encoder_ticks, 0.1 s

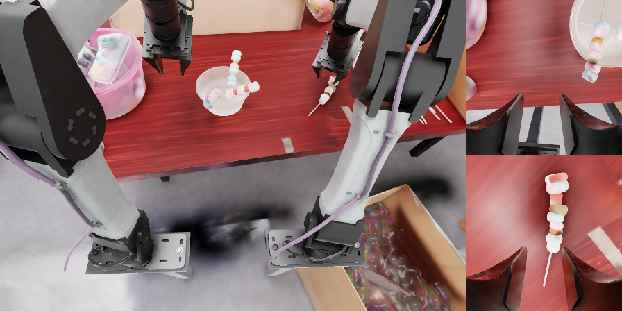R joints -11 119 95 -39 12 18, 460 -304 80, 39 -28 -88, -54 -84 3, 42. L joints -15 100 97 -65 -11 -11, 366 120 194, 40 9 -91, -1 -99 -10, 43. Camera -83 -3 566, 50 -3 -87, -3 -100 1
1921,3405,3127,1601,2182,2255,42,1883,3190,3147,1312,1925,1927,43

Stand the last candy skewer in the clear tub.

1916,3424,3140,1568,2208,2243,42,1903,3134,3123,1328,1933,1927,43
